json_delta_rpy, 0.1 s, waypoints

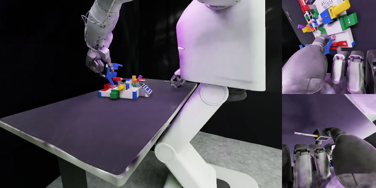R 224 -185 38, 8 40 -91, -98 20 0, 16, tips -36 -83 196, -34 -105 195, -18 -75 99, 1 -78 90, 19 -87 80. L 515 167 142, -28 -49 -83, 82 32 -47, 35, tips -46 74 198, -44 118 198, -17 75 101, 3 76 93, 21 82 84. Camera -30 775 243, 47 -85 -26, -88 -48 0

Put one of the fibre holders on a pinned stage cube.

{"right": {"position": {"x": 0.0, "y": 0.0, "z": 0.2}, "rotation": {"roll": 0.1, "pitch": 0.1, "yaw": 0.0}, "grip": 0.04, "thumb": {"thumb_x": -0.2, "thumb_y": 0.4, "thumb_z": 0.2}}, "left": {"position": {"x": -1.3, "y": 1.6, "z": -0.7}, "rotation": {"roll": 0.2, "pitch": -0.1, "yaw": -0.1}, "grip": 0.38, "thumb": {"thumb_x": 0.1, "thumb_y": 0.8, "thumb_z": -0.3}, "index": {"index_x": 0.5, "index_y": -1.3, "index_z": -0.4}, "ring": {"ring_x": 0.1, "ring_y": -0.1, "ring_z": 0.1}}}
